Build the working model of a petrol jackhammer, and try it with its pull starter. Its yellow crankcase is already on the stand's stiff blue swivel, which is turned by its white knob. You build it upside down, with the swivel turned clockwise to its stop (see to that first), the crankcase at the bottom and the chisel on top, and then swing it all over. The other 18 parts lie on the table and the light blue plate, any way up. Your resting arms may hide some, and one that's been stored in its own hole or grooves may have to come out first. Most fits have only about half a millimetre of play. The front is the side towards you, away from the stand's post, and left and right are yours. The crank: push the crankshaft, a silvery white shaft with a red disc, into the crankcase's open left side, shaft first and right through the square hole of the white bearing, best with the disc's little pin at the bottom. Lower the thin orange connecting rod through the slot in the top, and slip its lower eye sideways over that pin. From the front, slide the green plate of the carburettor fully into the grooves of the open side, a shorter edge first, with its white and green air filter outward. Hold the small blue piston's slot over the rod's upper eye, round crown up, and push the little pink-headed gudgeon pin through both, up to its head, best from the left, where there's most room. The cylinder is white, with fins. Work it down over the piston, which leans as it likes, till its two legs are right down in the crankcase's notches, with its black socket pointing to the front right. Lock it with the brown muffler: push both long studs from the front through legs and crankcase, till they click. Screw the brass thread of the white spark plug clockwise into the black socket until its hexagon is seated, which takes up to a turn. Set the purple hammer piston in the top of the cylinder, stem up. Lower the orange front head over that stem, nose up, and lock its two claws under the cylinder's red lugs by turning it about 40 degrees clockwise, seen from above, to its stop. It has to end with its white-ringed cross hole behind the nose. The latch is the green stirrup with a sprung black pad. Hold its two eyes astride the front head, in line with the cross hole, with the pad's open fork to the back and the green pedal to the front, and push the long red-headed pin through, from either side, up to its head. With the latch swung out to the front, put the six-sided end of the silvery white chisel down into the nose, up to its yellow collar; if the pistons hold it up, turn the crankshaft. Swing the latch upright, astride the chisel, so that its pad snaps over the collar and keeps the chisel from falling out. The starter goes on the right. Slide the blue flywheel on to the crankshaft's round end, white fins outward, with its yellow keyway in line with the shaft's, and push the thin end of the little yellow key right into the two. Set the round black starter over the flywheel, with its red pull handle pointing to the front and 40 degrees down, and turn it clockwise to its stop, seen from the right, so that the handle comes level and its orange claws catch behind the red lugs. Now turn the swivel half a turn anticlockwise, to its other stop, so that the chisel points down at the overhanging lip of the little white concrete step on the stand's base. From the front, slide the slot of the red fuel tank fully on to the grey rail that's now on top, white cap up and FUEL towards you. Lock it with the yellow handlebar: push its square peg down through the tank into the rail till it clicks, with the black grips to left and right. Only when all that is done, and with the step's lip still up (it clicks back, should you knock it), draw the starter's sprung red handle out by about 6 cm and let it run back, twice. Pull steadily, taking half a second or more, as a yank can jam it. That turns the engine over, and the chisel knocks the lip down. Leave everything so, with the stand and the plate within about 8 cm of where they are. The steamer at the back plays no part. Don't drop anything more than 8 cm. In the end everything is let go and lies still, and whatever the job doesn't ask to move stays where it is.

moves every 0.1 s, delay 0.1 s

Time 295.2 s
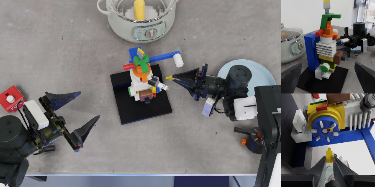C566 R525695351403505524499401517009 L468664316578513561562498422080

R491495492521488498491
R483496492511494499491
R485496494505497500491
R492496497503498501491
